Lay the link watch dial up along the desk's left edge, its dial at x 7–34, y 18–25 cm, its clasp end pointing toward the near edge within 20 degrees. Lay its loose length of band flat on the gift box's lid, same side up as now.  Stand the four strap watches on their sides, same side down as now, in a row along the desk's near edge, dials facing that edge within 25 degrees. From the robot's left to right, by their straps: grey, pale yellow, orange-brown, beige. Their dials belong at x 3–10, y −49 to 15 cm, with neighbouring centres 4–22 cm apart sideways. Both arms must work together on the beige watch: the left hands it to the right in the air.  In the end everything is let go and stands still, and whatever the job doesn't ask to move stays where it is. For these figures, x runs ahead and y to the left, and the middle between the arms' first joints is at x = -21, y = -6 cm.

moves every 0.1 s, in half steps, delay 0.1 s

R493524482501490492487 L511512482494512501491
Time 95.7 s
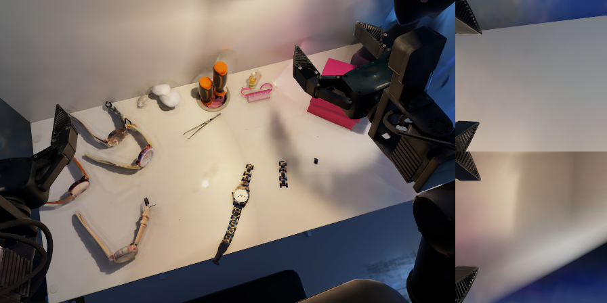C570 R537623348462525589592498540103e583653231 L423624315484526595599501516103e447654193

R484548467502482486487 L522522465489524502491
R492548474498488487489 L507514473493512503493
R491550468498488489476e568476459 L505516474493510503487
R487550459502482486481e584464450 L517520471491518503489e449478454
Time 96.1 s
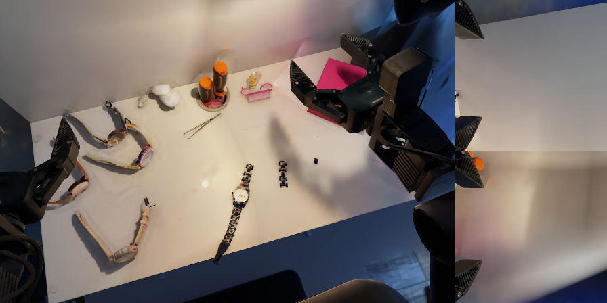C570 R534628343456526586587492548089e591650224 L427627311495530595600502504094e442652188

R492572452500480480486 L515524464489520504492e437472444
R493548468498488489495 L496520475491510506500
R492546466497488491487 L507522473491514505489
R490548455500484488487 L523528461487524502490
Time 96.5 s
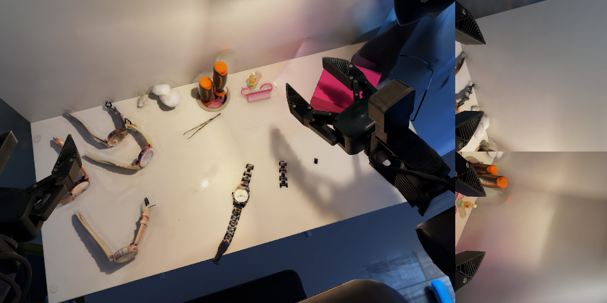C570 R532637336449529581580483557071e604644215 L431630305506535593600503492083e434648180

R493550460498488487490 L512526466489518504492
R495534473499482486494 L515526464489520504487e450458449
R496522479502474480500 L526536454485530503489e441444441
R502518486505472474500 L522546445481532507482
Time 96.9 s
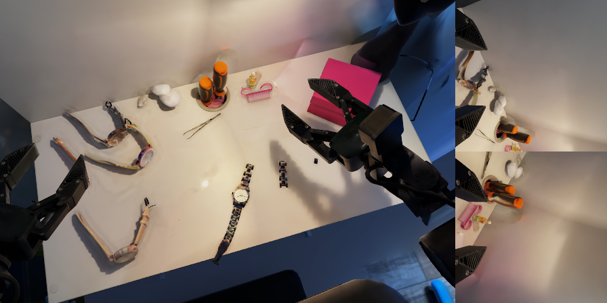C570 R530644329442534574570475567059e613637212 L436634298522541588596504474070e427642171

R500518486505470474500 L524546443481530507487
R500516488505470474500 L524542445483532505488
R502516488505470474500 L526542446483532505493
R500514488506470477494 L524546443481530505492
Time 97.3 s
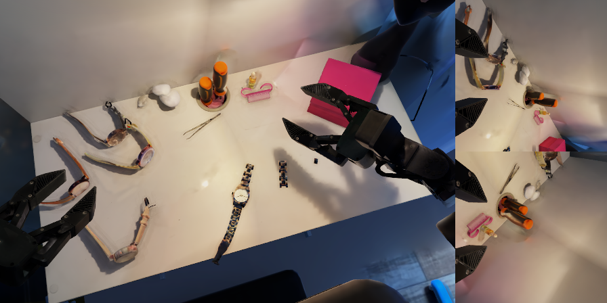C570 R529647326433543561548462579058e624629219 L442642287541552575587503451053e417631161

R502516488506470477494 L528544444481532505494
R502518486505470474494e538448547 L526542446483532505492e458440484
R502516486505470474500e536448551 L528542446483532505494e459442491
R500514486505470474500 L529546442481532505492
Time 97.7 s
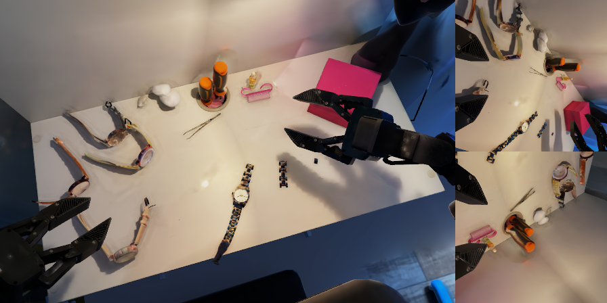C570 R529650322429553547522453586052e631620228 L449649276555561557573498432044e410620158

R502514488505470474500 L530544444483534503494
R498514487506470477500 L528540448483532503493
R500514488506470477500 L525538452485528503495
R500514486504468476494 L515520472491516503500
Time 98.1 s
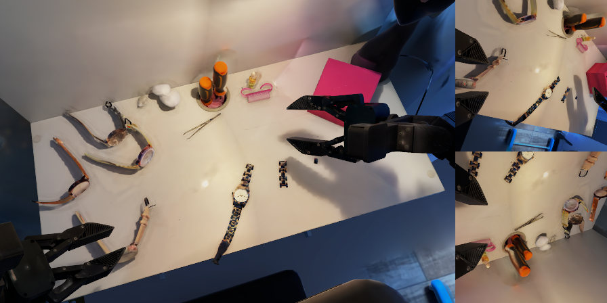C570 R529653319430564533494449585051e636610239 L455657266564568537556492417036e403612159

R500514488505470474494 L504510489
R500514488507470475493
R499512486506468477500
R502512488506470477500
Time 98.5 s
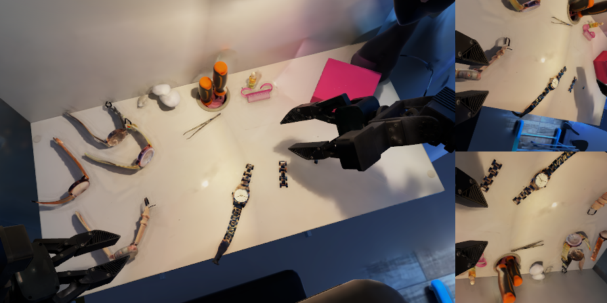C570 R528656315436575520466450579045e637600250 L456659263565569532552490415034e401610160

R500510490507470475500
R496508487506470477500
R490504488505470481500
R494506489506470479495
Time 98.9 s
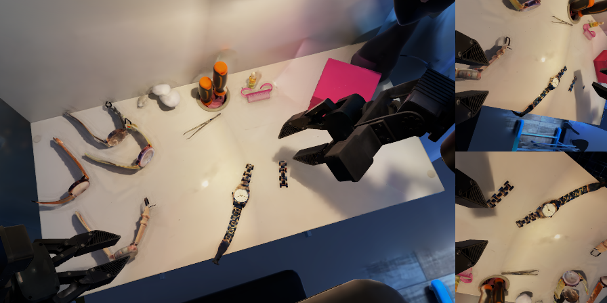C570 R529660311450586508437457565044e633602258 L456659263565569532552490415034e401610160

R492508488506470479495
R492508486506470479494
R492508486506470479500
R492508486506468479500
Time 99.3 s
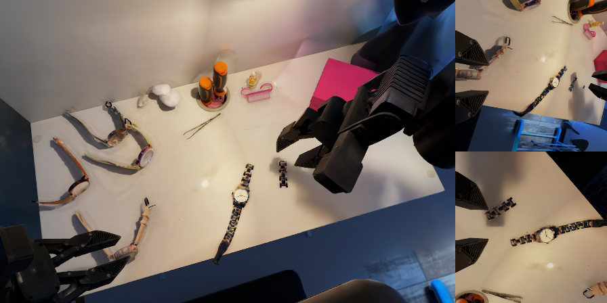C570 R529663308463593502420467549038e627609263 L456659263565569532552490415034e401610160

R493510484504468478500
R493510484504470478500 Le494490499
R493510484506470479500 Le494488499
R494510487505472481494e471494539
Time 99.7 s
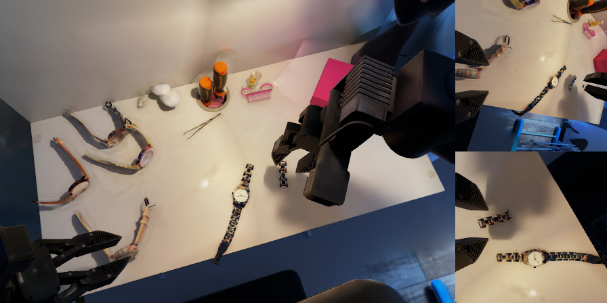C570 R529665304479598499406481529037e620614270 L456659263565569531552490415034e401609160

R494508489503476484494e477482539
R501506494503480484500
R499506492502480486500
R498508489502480486500
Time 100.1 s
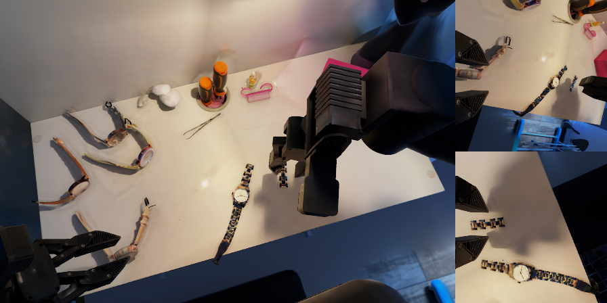C570 R529667301492600498401492512032e614613276 L456659263565569532552490415034e401609160

R497508491505482485500e478480533
R495504493504488491500e488468530
R500498502503494496500
hold
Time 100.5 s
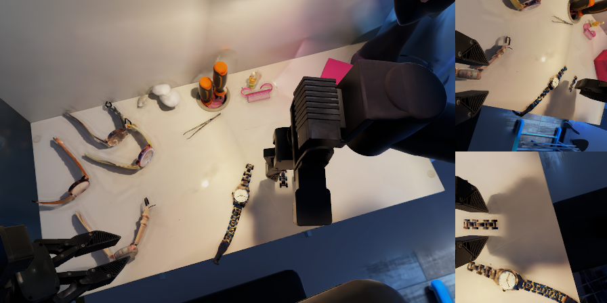C570 R528669299500600500400500501032e611611281 L456659263565569532552490415034e401609160

hold
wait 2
R500506500
R500512500
R500512498
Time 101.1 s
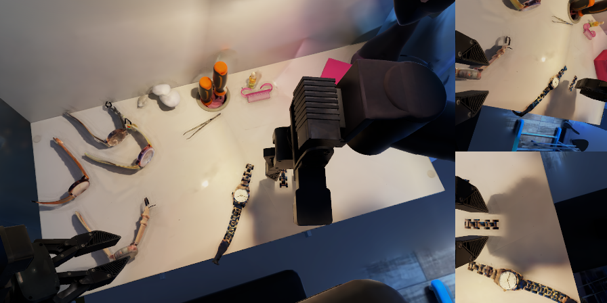C570 R528669300500600500400500501032e611610281 L456659263565569532552490415034e400609160

R500514498e504476511
R500516498e504470513
R507508505
R502510502
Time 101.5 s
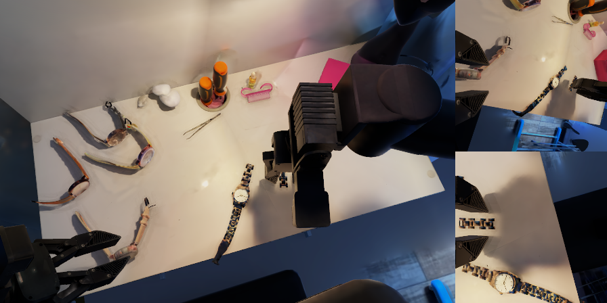C570 R528672299500600500400500500032e611607283 L456659263565569532552490415034e400609160

R500514502
R500512500e501486506
R500510498e501482508
R504508503
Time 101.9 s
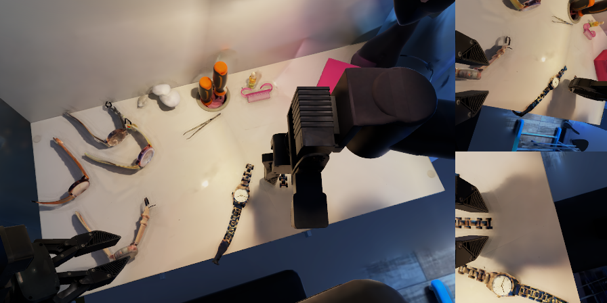C570 R528674299500600500400500500032e612606283 L456659263565569532552490415034e400609160

R500508500
R500508502
R500510500
R500510498e499488506
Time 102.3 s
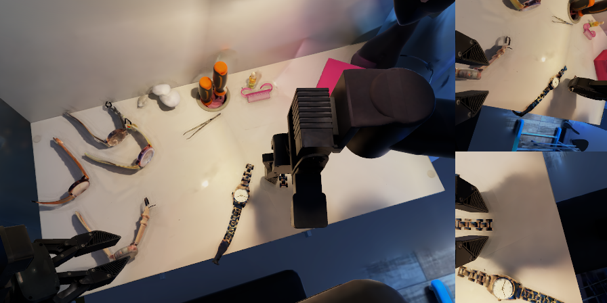C570 R528675300500600500400500501032e612605284 L456659263565569532552490415034e400609160

R500500500
hold
hold
hold
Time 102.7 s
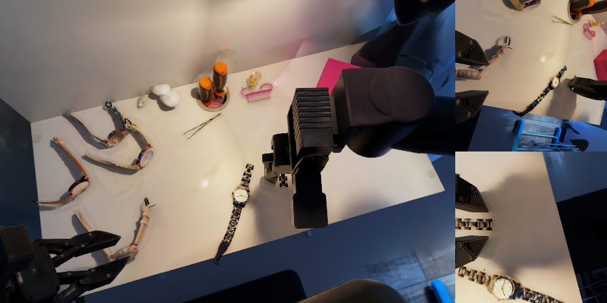C570 R528675299500600500400500500032e612603284 L456659263565569532552490415034e400609160

hold
hold
R498500500500500500474
R498500500500500500474
R498502498500500500481
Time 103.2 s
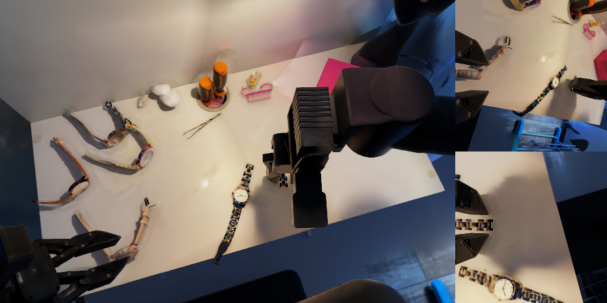C570 R528675300500600500400500501020e612603284 L456659263565569532552490415034e400609160

R500498498500500502491e501510496
R500498498500498502491
R500498498500498500491
R500482500
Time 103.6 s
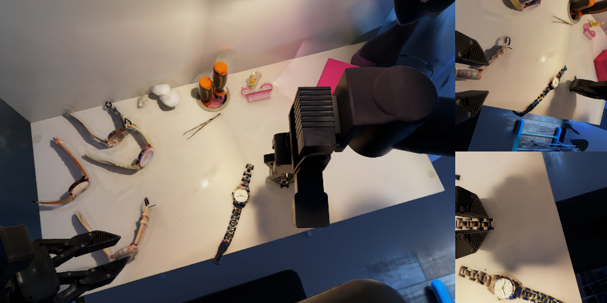C570 R528675299499600500400499500015e612604284 L456659263565569532552490415034e400609160

R498466500
R497456504
R497454504e502468511
R497470504e503474509
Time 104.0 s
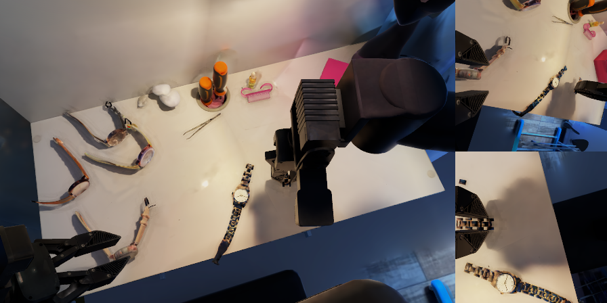C570 R529669299500600499400500500015e612602284 L456659263565569532552490415034e400609160

R499488506
hold
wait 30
R506482509505514505490
R513462519508528512490
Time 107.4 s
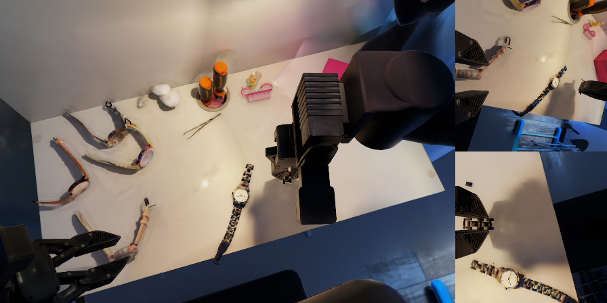C570 R528665300499600501400499502015e614599284 L456659263565569532552490415034e400609160

R519454522512532514490
R519454522512534514490
R519456522512534514490
R519458522512534512490
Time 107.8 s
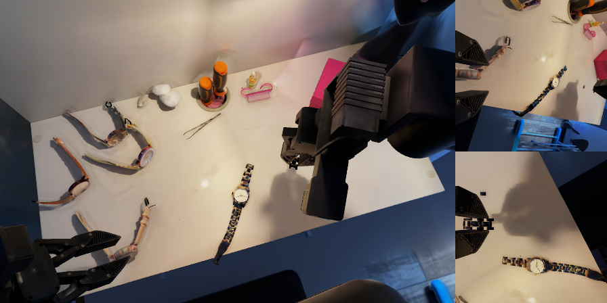C570 R531656305490599510404487525015e622594279 L456659263565569532552490415034e400609160

R520464522510534512490
R519466522512534514490
R522470522512534514490
R521472520512534514490
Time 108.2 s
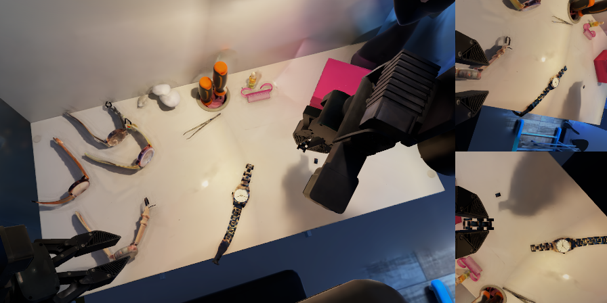C570 R535648310483596523415474546015e628589272 L456659263565569532552490415034e400609160

R523476520510534514490
R521478520510534514490
R528480525510532512490
R530480526510530512490
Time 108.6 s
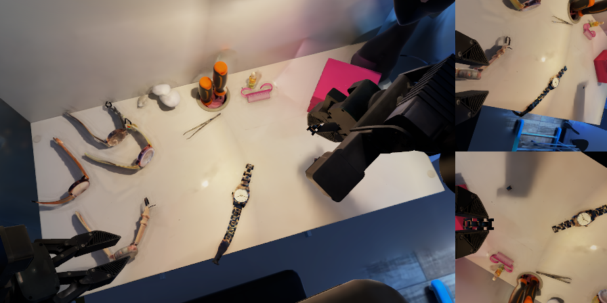C570 R539642315481592535432461563015e632586267 L456659263565569532552490415034e400609160

R542488536508530512490
R549496543508528512490
R546498539507522507490
R546512537505522507490
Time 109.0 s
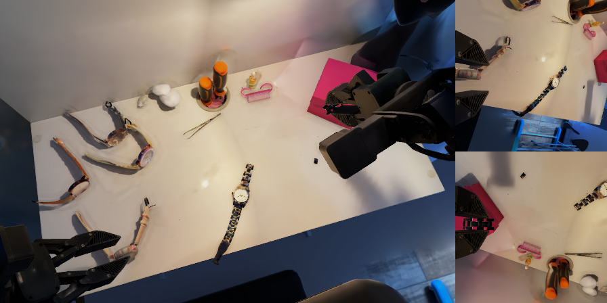C570 R547639323480587545450451571015e636582261 L456659263565569532552490415034e400609160

R552522542506526509490
R554528538505524507490
R553532536505524507490
R556534540506526509490
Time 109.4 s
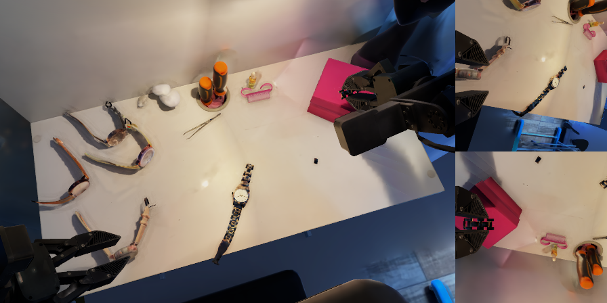C570 R556642332482583553465444575015e638579257 L456659263565569532552490415034e400609160

R555534536505524509490
R540536538503522507490
R522536536503520505490
R507528519502510502490
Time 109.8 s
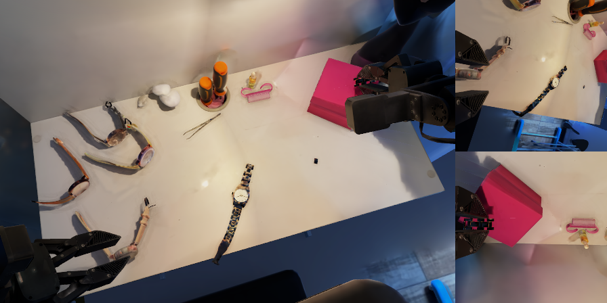C570 R564648340486579560481438576015e638579256 L456659263565569532552490415034e400609160

R489522506
R479518504
R476518500
R482516499
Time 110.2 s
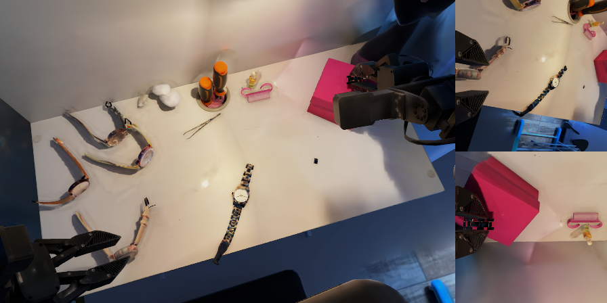C570 R561651342487578561484437576015e636584261 L456659263565569532552490415034e400609160

R487514496
R489514494
R489514494
R491512494
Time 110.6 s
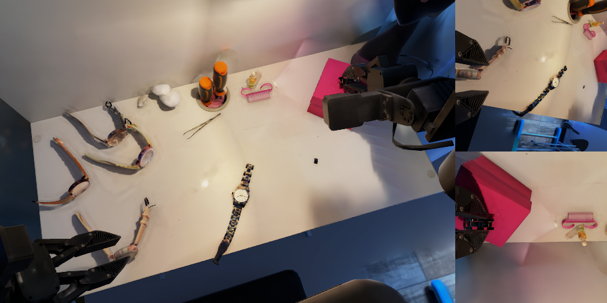C570 R559653342487578561484437576015e634587264 L456659263565569532552490415034e400609160

R497508493
R501508494
R500506498498502500514
R502504500498502500505
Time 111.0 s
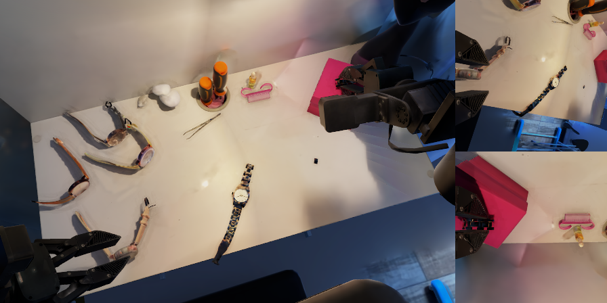C570 R557653342487578561484437576016e633588265 L456659263565569532552490415034e400609160

R500500502498500500508
R501496504
R501498504
hold
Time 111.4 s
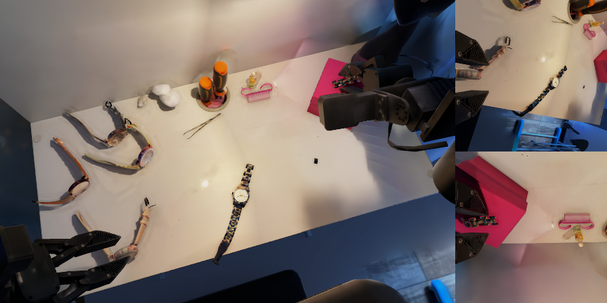C570 R557653342487578561484438577024e633588265 L456659263565569532552490415034e400609160

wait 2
R502496502
R502490500
R502486502
R503488505
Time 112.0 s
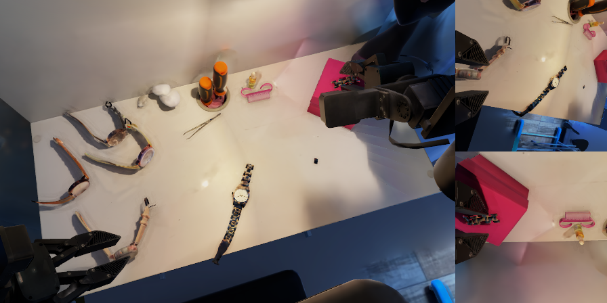C570 R558652343488579561484438577024e633588265 L456659263565569532552490415034e400609160

R505490507
R507492507
R506496511
R506500513
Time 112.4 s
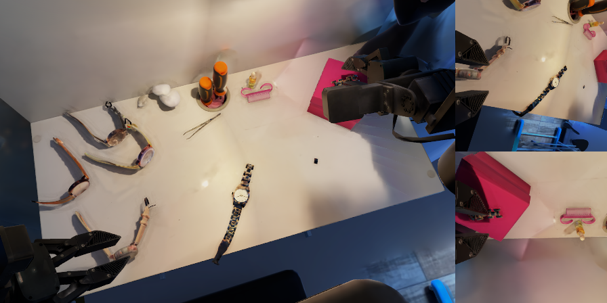C570 R558650344487578561484438577024e633587265 L456659263565569532552490415034e400609160

R504502513
R503508509
R501512504
R502512500
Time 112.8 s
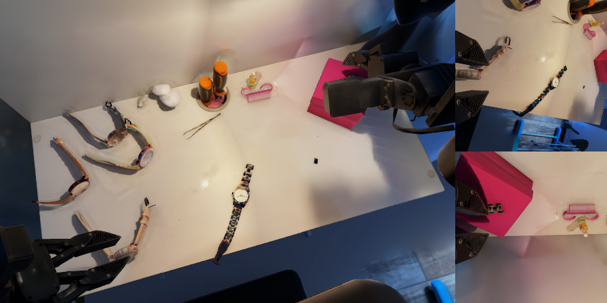C570 R559650346487578561484438577024e633587265 L456659263565569532552490415034e400609160

R500514498
R500514498
R500516498
R500516498
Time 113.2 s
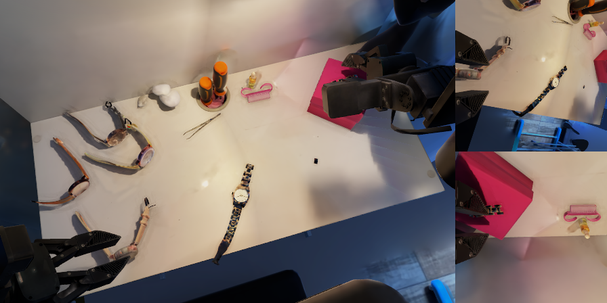C570 R559652347487578561484438576024e633588265 L456659263565569532552490415034e400609160

R500516498
R500516498
R503506496
R500500500500500500500
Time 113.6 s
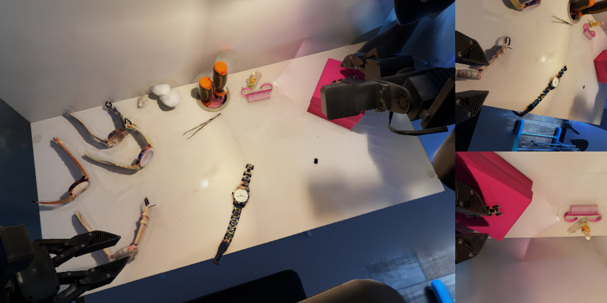C570 R559653347487578562484437576024e633588265 L456659263565569532552490415034e401609160

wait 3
R500478486 L500516498
R499454471 L501534496
R479462460494492499500 L501538494
R458486450486486498500 L503532494
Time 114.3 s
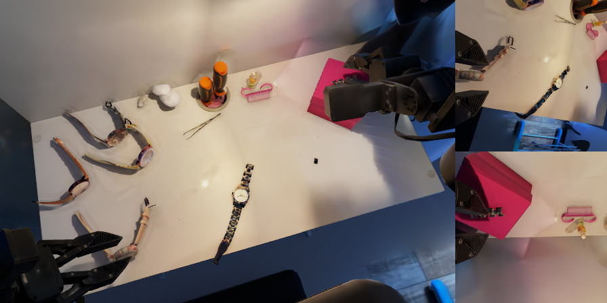C570 R558648343487579560483439577024e634587265 L456663263565569532552490415034e401609160

R449496446482484499500 L502528498
R467498468490490500500 L500518498
R468498472492492499500 L498514498
R457504454486488498500 L500514500
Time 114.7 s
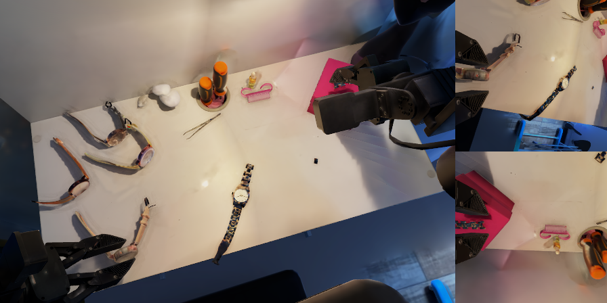C570 R551647334484585551476447581024e632587267 L456667263565569532552490415034e401609159

R445504444484484499500 L500518500
R466500465490490500500 L500512500
R465500467490490500500 L500504500500500500466
R460502452484486497500 L500500500500500500466
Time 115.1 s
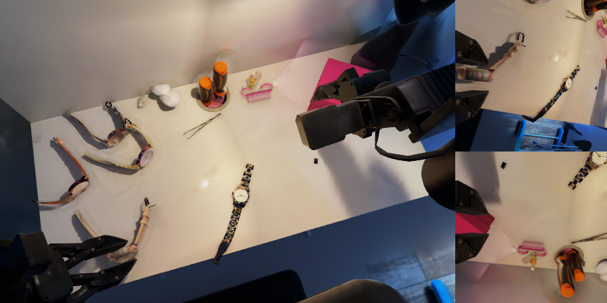C570 R542648324480590539468456584024e628590273 L456670263565569531552490415023e401609160

R449500444482484497500 L500500500500500500477
R467498468490490500500 L500500500500500500485
R467498466488488500505 L500500500500500500485
R460500450480484497505 L500500500500500500485
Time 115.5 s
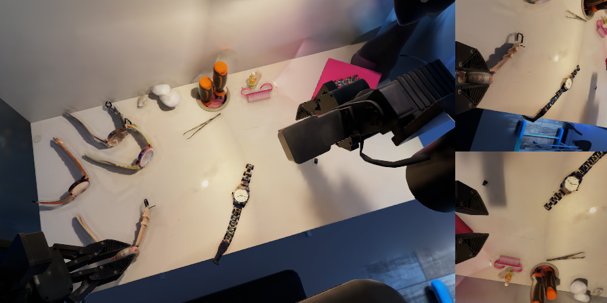C570 R535649316479593528460465585025e624591277 L456670263565569531552490415016e401609160

R467498468486486498500
R474496475484484499500e483512513
R472498465474480497500e481514515
R469500460472478497500 L500484500
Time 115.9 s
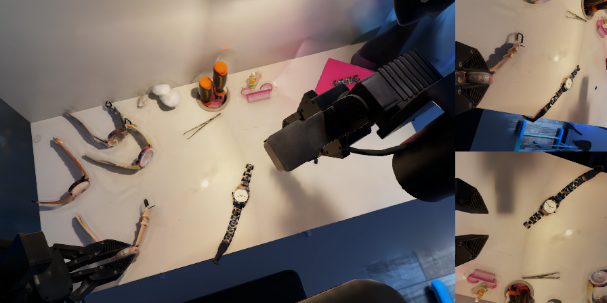C570 R528648307478597512449478583029e619592281 L456670263565569531552490415016e401609160

R468498462472476497500 L500466500
R473494469476480498500 L502454502
R478494478480484498500 L500458502
R483496481484488497500 L500464502
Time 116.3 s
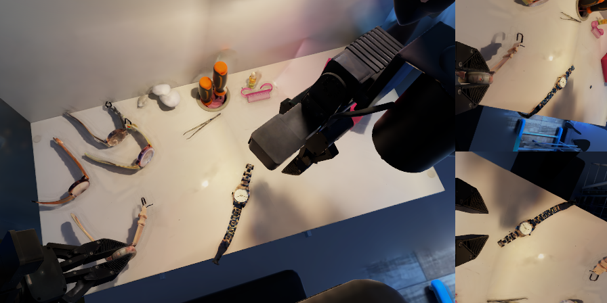C570 R522648299481598489435496576029e614594285 L456664262565569531552489415016e401608159

R488498488490492498500 L502474502
R490500486490492500500e490484510 L502480502
R492500486490492498500e492480511 L502482500
R493496495494494497500 L502482500
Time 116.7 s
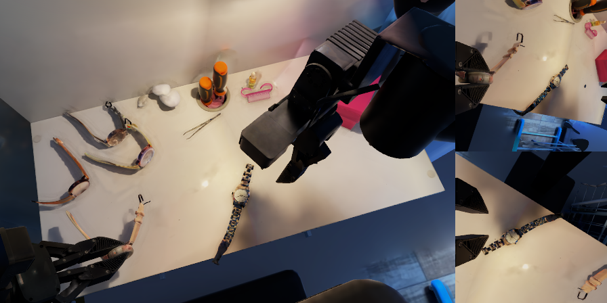C570 R520648295483596479430503572029e611594288 L456659263565569531552489415016e401608160

R492498490492492499500 L502484500
R492500488490492500500 L500484502
R492500488490494498500 L502484500
R495500491494496499500e493484507 L502488500
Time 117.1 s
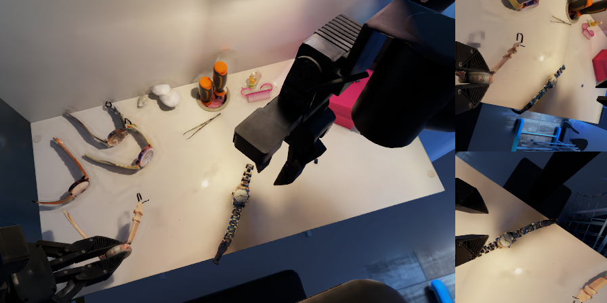C570 R518647293485595473427508567029e609593290 L456656263565569531552489415016e401608160

R499502496e499482504 L502494500
R503500507
hold
hold
